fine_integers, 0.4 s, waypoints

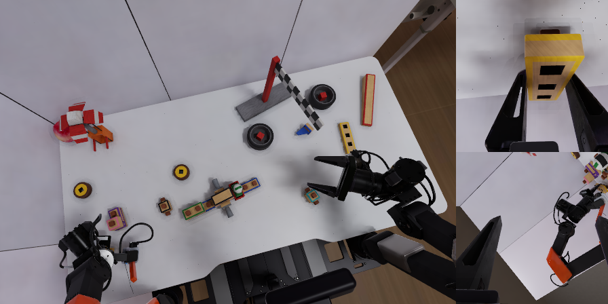R 243 -159 192, 50 85 -19, -63 21 -75, 79. L 197 486 24, 12 47 -87, -97 26 1, 31. Camera 177 86 823, 27 -7 -96, -26 -97 0
24292,-15910,19228,-14349,10237,1282,7889,19679,48634,2369,-16433,21520,4354,3110

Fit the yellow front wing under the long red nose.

26199,-20466,17556,-15727,10826,-1708,7024,19666,48438,4293,-16438,21570,4320,0
